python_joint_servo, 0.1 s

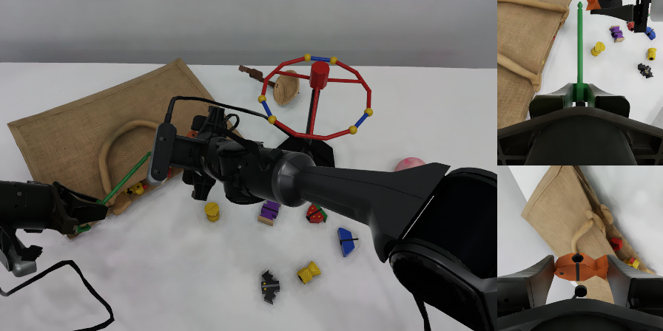R joints 44 130 -87 -65 13 21, 402 118 134, 62 43 -66, -77 19 -60, 56. L joints 21 98 -37 -62 49 -75, 282 261 133, 30 -62 -73, -61 -71 35, 18. Camera 4 1 698, 54 4 -84, 3 -100 -2
right.servo_j([0.764, 2.266, -1.526, -1.126, 0.225, 0.366])
right.gripper.move(0.056)
left.servo_j([0.375, 1.703, -0.651, -1.079, 0.860, -1.309])
left.gripper.move(0.018)

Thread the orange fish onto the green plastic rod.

right.servo_j([0.726, 2.263, -1.523, -1.205, 0.098, 0.210])
right.gripper.move(0.016)
left.gripper.move(0.001)
